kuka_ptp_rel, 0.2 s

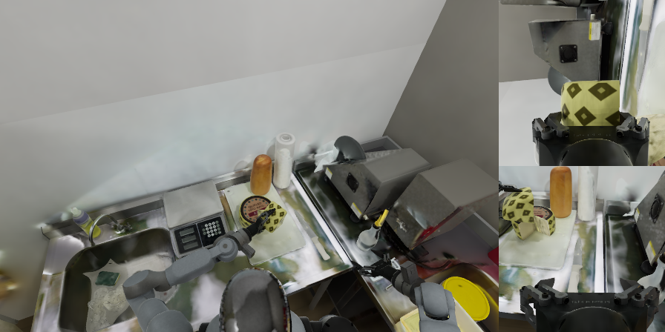R joints -142 48 111 122 54 -31 -48, 304 -456 233, 76 31 -57, 39 -92 2, 102. L joints 22 -50 39 -112 40 17 14, 535 -120 210, 64 -76 -15, -4 17 -99, 85. Camera -118 6 1243, 69 -2 -72, -5 -100 -2

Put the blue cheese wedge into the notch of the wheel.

L: PTP_REL {A1 -2.93, A2 -1.21, A3 4.63, A4 0.53, A5 10.60, A6 -0.98, A7 5.14}
L: GRIP(44.4)
